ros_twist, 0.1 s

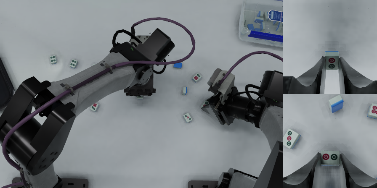R 238 -189 29, 42 71 -57, 85 -53 -4, 22. L 271 0 35, 26 -2 -97, 0 -100 2, 16. Camera -10 -15 860, 32 1 -95, 2 -100 -1

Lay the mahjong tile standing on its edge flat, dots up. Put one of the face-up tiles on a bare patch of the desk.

right_twist: {linear: {x: 0.006, y: -0.010, z: 0.007}, angular: {x: -0.03, y: -0.03, z: -0.01}}
right_gripper: {position: 0.016}
left_twist: {linear: {x: 0.000, y: 0.000, z: 0.000}, angular: {x: 0.00, y: 0.00, z: 0.00}}
left_gripper: {position: 0.009}
